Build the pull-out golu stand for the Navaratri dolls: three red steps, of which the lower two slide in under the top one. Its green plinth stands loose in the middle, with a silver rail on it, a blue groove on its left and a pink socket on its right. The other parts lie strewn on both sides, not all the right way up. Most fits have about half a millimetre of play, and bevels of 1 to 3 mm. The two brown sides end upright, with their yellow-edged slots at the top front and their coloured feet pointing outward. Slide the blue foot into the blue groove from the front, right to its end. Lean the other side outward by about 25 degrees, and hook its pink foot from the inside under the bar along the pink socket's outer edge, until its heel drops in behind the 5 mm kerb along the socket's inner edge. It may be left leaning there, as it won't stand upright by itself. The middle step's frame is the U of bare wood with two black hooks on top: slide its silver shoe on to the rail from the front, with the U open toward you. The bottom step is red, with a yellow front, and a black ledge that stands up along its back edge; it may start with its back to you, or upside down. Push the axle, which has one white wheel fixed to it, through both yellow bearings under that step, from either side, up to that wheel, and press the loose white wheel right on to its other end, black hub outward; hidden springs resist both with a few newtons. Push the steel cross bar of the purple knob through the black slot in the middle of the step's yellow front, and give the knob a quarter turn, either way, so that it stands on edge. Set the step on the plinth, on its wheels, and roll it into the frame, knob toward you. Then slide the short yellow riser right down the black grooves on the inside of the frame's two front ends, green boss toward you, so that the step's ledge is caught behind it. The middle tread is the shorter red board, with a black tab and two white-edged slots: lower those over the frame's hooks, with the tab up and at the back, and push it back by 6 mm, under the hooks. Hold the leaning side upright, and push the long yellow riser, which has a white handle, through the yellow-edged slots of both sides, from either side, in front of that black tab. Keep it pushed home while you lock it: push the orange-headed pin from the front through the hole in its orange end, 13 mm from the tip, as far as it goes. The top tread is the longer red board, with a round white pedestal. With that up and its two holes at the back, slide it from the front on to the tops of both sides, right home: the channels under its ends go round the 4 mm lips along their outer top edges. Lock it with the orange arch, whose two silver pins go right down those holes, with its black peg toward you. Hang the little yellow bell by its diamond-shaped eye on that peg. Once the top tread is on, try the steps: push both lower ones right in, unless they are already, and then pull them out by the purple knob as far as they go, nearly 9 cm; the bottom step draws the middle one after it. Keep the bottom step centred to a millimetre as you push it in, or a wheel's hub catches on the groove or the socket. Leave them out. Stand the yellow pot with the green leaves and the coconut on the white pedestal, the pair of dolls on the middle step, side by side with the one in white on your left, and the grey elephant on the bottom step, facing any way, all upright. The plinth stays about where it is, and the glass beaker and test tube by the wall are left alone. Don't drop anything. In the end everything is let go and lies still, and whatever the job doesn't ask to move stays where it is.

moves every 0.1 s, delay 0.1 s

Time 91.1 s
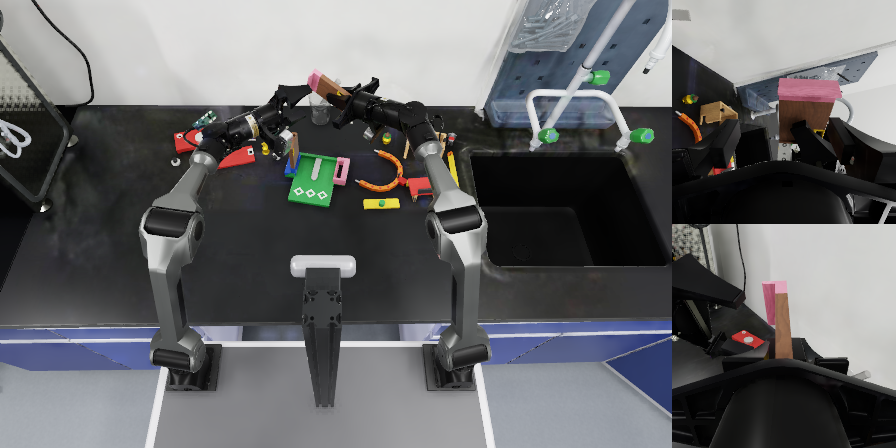C561 R504676439422523559559495580013 L486678433581506558520404481086

R493515497502497493490 L472466493504501497500
R492522497505495488490 L474472492503501498500
R491528498507494484490 L478474490503501498500
R491534498508493480490 L487476490504501498500
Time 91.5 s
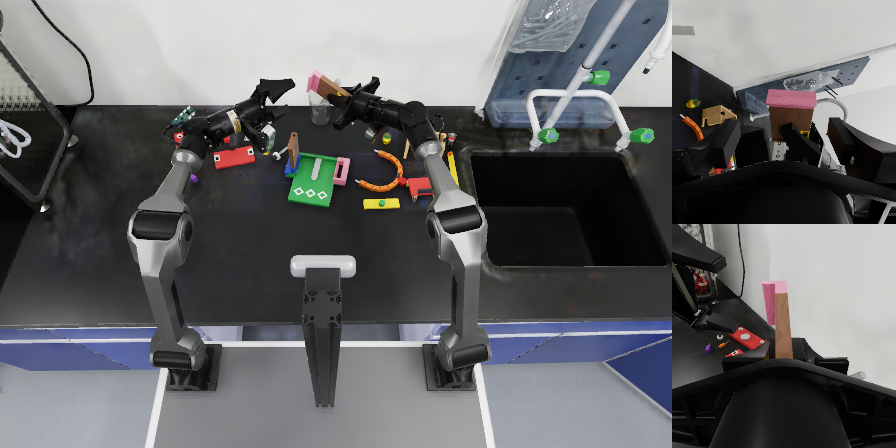C561 R504678439423526558557487581013 L477674432581506559521404481086

R491538498509492478490 L495479491503502498500
R491538497510492476490 L501483492503502498500
R492537497510491476490 L501485493503502498500
R493536497510491476490 L501484494503501497500
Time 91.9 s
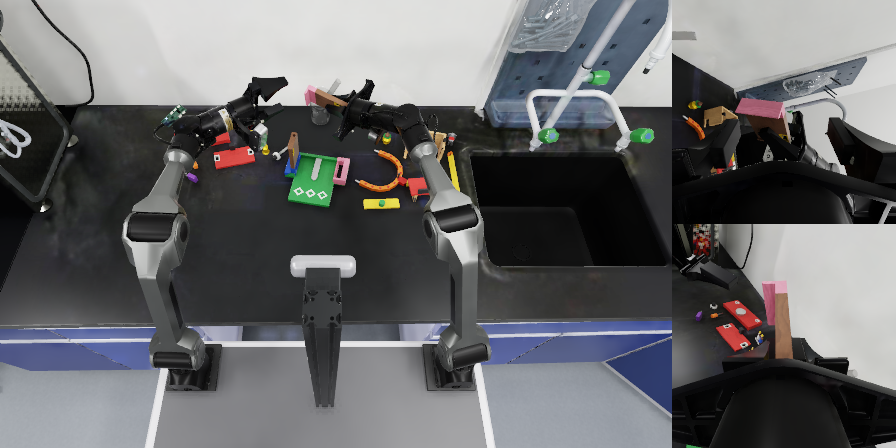C561 R502687438426537556546467582013 L476673431581506559521404481086

R495535497510491476490 L501483494503501497500
R496534498510491476490 L500486496503501497500
R497532498511490476490 L500490498
R498531499511490477490 L500494500
